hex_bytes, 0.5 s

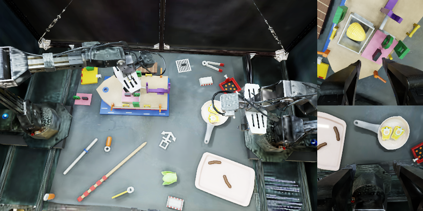R 270 665 206, -16 99 2, 4 -1 100, 61. L -123 751 366, 0 100 5, 53 5 -85, 35. Camera 899, 0 94 35, 100 0 0

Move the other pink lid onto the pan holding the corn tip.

8008008008008008000007B98687C17F9822C39750
